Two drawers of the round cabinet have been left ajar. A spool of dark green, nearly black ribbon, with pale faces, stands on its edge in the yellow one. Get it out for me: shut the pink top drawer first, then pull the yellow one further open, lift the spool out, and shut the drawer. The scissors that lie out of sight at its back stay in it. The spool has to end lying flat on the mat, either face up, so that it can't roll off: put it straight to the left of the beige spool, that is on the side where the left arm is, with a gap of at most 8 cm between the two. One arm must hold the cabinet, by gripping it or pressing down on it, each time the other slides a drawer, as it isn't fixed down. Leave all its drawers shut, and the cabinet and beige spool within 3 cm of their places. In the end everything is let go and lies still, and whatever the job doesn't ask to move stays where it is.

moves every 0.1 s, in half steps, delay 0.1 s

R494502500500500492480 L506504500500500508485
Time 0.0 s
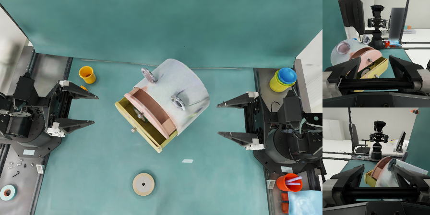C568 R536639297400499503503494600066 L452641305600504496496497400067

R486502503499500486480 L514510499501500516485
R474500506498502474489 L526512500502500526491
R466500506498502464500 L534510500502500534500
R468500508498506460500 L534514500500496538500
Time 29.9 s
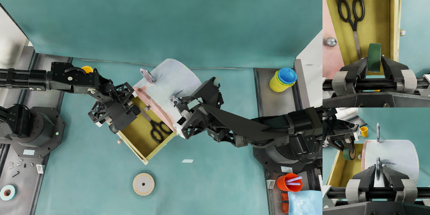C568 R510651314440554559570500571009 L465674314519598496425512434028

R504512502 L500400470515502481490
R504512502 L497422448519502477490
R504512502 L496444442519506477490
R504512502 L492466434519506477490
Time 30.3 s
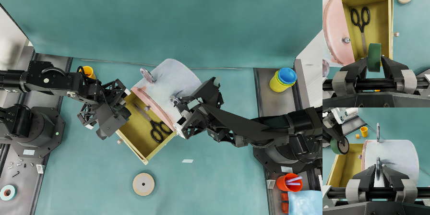C568 R510651314440554559570500571009 L465659308528596504426525437028

R504512502 L488486433521504479490
R504512502 L487496425523506479490
R504512502 L493494446515506483490
R504512502 L493496448515506483490
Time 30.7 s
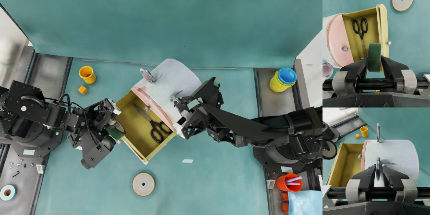C568 R510651314440554559570500571009 L462658295539591514428539443028

R504512502 L493498446519502479490
R504512502 L489500427523506477490
R504512502 L493514422525508476490
R504512502 L500530430527508476490
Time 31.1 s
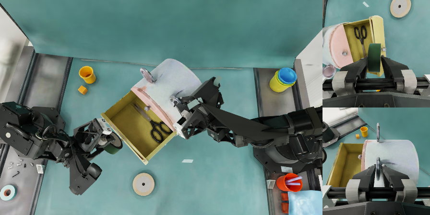C568 R510651314440554559570500571009 L460659284548585522432552448028

R504512502 L505534444525506478490
R504512502 L511544453523506479490
R504512502 L516552465521506481490
R504512502 L518550471519506483490
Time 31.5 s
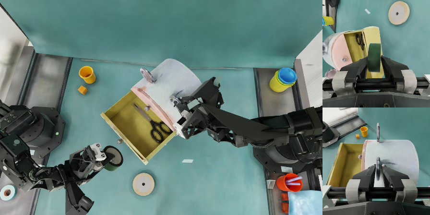C568 R510651314440554559570500571009 L460667274558575532438566458028

R504512502 L517540477515504485490
R504512502 L511522485511504489490
R504512502 L514516497507502492490
R504512502 L518516505505502492490
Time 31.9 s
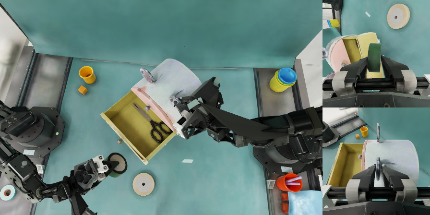C568 R510651314440554559570500571009 L462674271563568536441573465028

R504512502 L518516507504502494490
R504512502 L519512509504500494490
R504512502 L517510511502498494490
R504512502 L517508509
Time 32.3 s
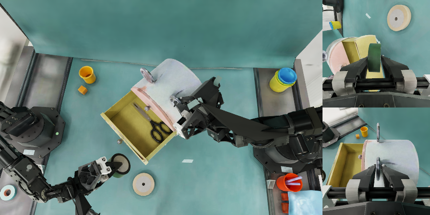C568 R510651314440554559570500571009 L464677271565566537442575467028

R504512502 L515508509504500496490
R504512502 L517508511504500496490
R504512502 L513504509
R504512502 L508500507
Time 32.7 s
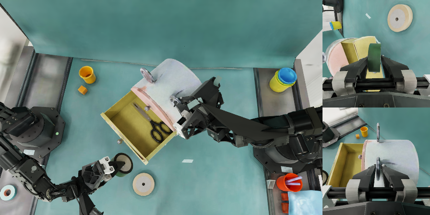C568 R510651314440554559570500571009 L465679272566566537443575468028

R504512502 L506496506
R504512502 L506496504
R504512502 L506496504
R504512502 L506496504
R504512502 L506494504
R504512502 L506494504
R504512502 L506492504
R504512502 L506492504
R504512502 L506492504
R504512502 L506494504
R504512502 L506492504
R504512502 L504494504
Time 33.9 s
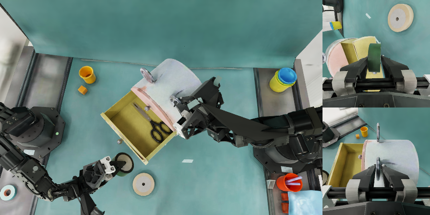C568 R510651314440554559570500571009 L466680272566565537443576468027

R504512502 L504496504
R504512502 L504496504
R504512502 L504496504
R504512502 L504496504
R504512502 L504496504
R504512502 L502496504
R504512502 L502496504
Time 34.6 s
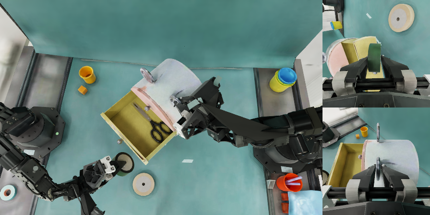C568 R510651314440554559570500571009 L466680272566565537444576468027

R504512502 L502498502
R504512502 L502498502
R504512502 L502498502
R504512502 L502496502
R504512502 L502496502
R504512502 L510496507
R504512502 L519492513
R504512502 L538490532
R504512502 L555488543
R504512502 L565488552
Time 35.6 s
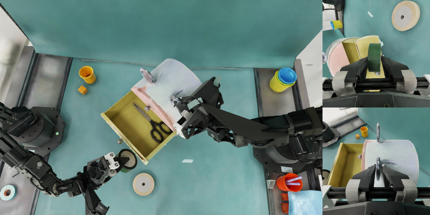C568 R510651314440554559570500571009 L469680276566565538443576468027

R504512502 L570486556
R504512502 L559488546
R504512502 L559488546
R504512502 L563488548
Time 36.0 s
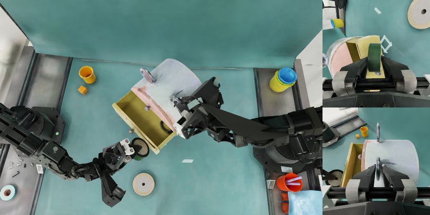C568 R510651314440554559570500571009 L479679285566565538443576468027

R504512502 L559488546
R504512502 L559486548
R504512502 L561486548
R504512502 L557486545
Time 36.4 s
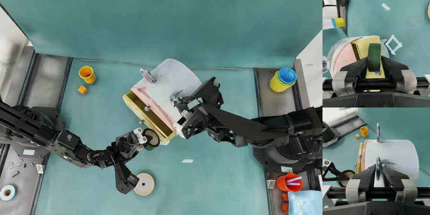C568 R510651314440554559570500571009 L488679294566565538443576468027

R504512502 L551486539
R504512502 L533486520
R504512502 L521486509
R502510498 L514486507
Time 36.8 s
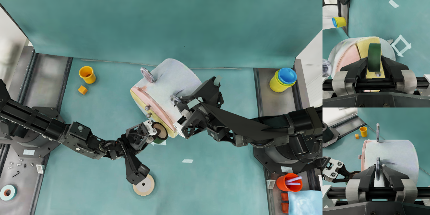C568 R510651314441554560571500571009 L494680298566565537443576468027

R502510498 L515484509
R504512500 L500486496
R504512500 L485486481
R502510498 L466488462
R502510498 L448492443
R504512500 L444492435
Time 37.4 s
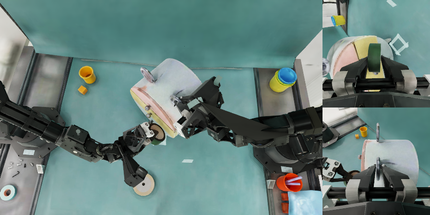C568 R510651314441554560571500571009 L490680296565565539444576467027

R504512500 L442498437
R502510498 L440502442
R502510498 L440506442498502498490
R504512500 L457500457
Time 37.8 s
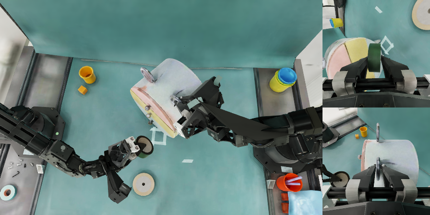C568 R510651314441554560571500571009 L480682286565565538444576467027

R504512500 L457502459
R502510498 L449504457
R502510498 L440508444498502500490
R504512500 L455504455
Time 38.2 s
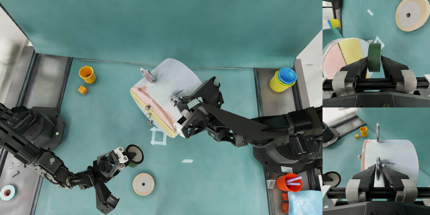C568 R510651314441554560571500571009 L472685278565565538443576467027

R504512500 L455506457
R502510498 L449510457
R502510498 L443514451
R504512500 L453514457
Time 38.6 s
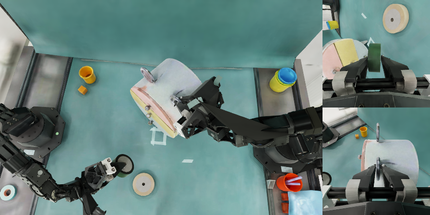C568 R510651314441554560571500571009 L464686270566566537443575467027

R504512500 L466520468500502502490
R502510498 L473524480
R502510498 L477526483
R504512500 L479522483
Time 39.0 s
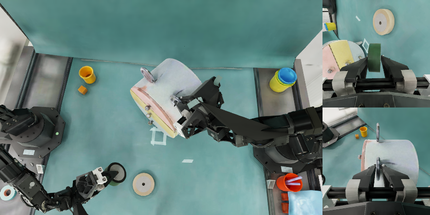C568 R510651314441554560571500571009 L458690265566566536443575467027

R502510500 L481518487
R502510498 L483514489
R502510498 L485512489
R504512500 L485514491500500502490
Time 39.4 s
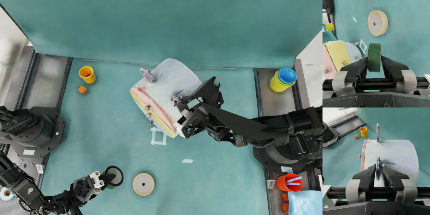C568 R510651314441554560571500571009 L456692263566566536443575467027

R502510500 L485514491
R502510498 L488510493
R502510498 L492508495
R502510500 L494504496
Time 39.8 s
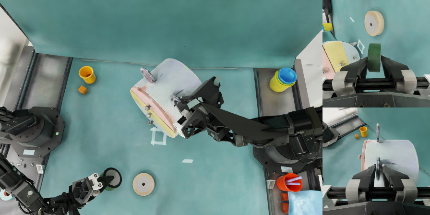C568 R510651314441554560571500571009 L454694262565567536442574467027

R502510500 L496502498
R502510498 L496502498
R502510498 L496502498
R502510500 L496502498
R502510500 L496502498
R502510498 L496502498
R502510498 L496500498
R504512500
R504512500
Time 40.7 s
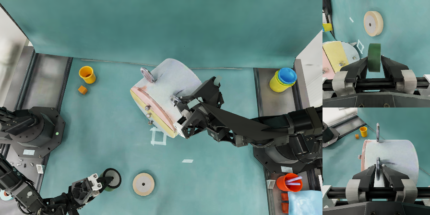C568 R510651314441554560571500571009 L454695261565567536442574467027

R502510498
R502510498
R502510500498502496540 L498510500
R502510500498502496540 L498520498
R502506500500500498540 L496540494
R502500500500500500528 L495554490
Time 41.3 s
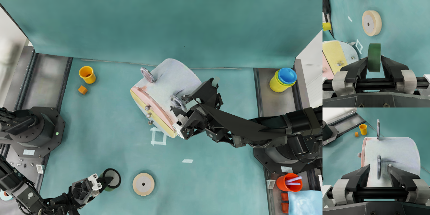C568 R510653314442556559571500570045 L453697261565567537442574466027

R511490491500500500515 L495550490
R519480483500500500506 L498542494
R536464468 L500522498
R548452459 L500510500
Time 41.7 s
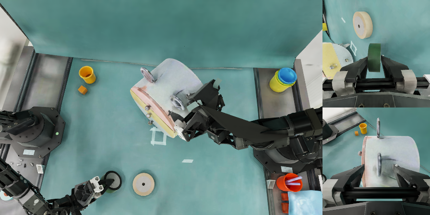C568 R512652312442556559571499570065 L453705260565567536442574466027

R540456463
R540454463 L500502500500502500525
R544450461 L500500500500502500525
R536450466 L500500500500502500521
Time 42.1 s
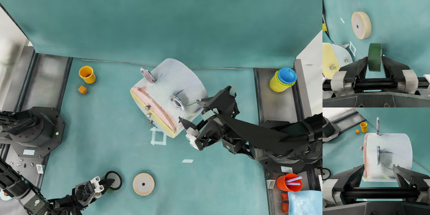C568 R519646305443557559571498570065 L453706260565567536442574466039

R521464481 L500492500500502500505
R508478496 L500486500
R502484502 L494484496
R500486500 L488484493
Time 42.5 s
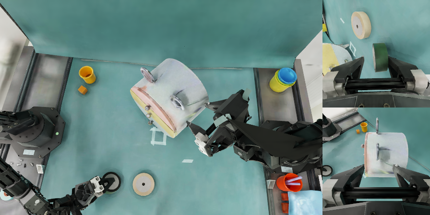C568 R523643302443557559571498570065 L452705260565567536442574467051

R500486500 L473484484
R500490500 L462482476
R500490500 L458460475
R500490500 L460440472
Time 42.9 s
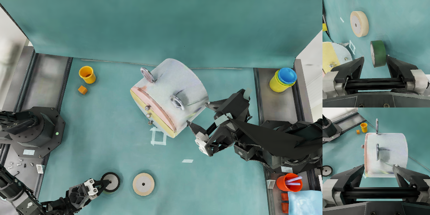C568 R523642302443556559571499570065 L447704258565567537441574468051

R500490500 L467422484498500498515
R500490500 L474416496496500498515
R500490500 L480418501496500498509
R500494500 L488442501
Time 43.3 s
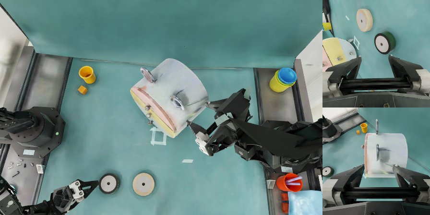C568 R523642302442556559571499570066 L441692257565566537441575469065

L490452505
L490456505
L490458507
L490464507
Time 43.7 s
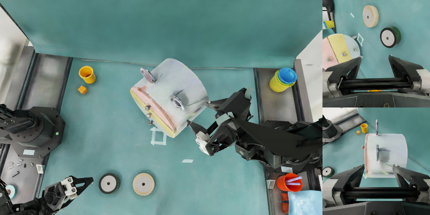C568 R523641302442556559571499570066 L439685258565567537442575468065

L492472506
L494476506
L494480504
L494482504
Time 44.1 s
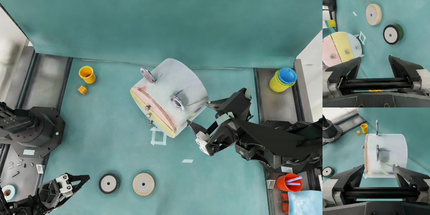C568 R523641302442556559571499570066 L438680260565567536442575467065

L494482504
L494482504
L498488502
L500492500
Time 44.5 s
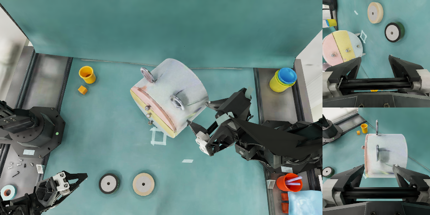C568 R523641302442556559571499570066 L437678261565567536442575467065

hold
hold
hold
hold
hold
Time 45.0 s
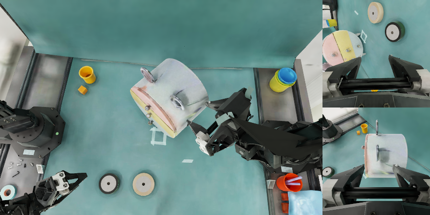C568 R523641302442556559571499570066 L436678261565567536442575467065

hold
hold
hold
hold
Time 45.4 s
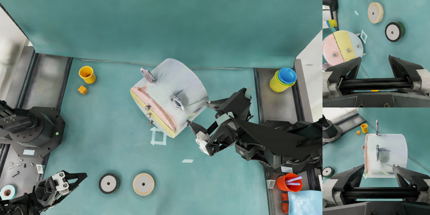C568 R523641302442556559571499570066 L436677261565567536442574467065

hold
hold
hold
hold
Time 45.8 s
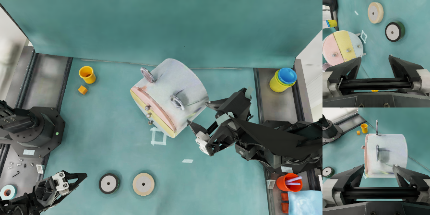C568 R523641302442556559571499570066 L436677261565567536442574468065

hold
hold
hold
hold
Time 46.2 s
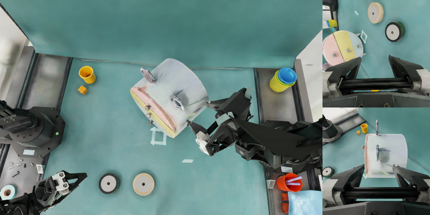C568 R523641302442556559571499570066 L436677261565567536442574468065

hold
hold
hold
hold
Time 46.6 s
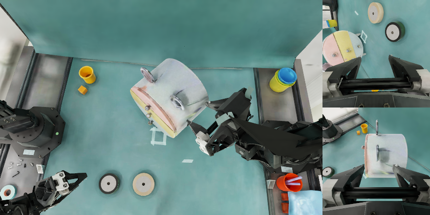C568 R523641302442556559571499570066 L436677261565567536442574468065

done
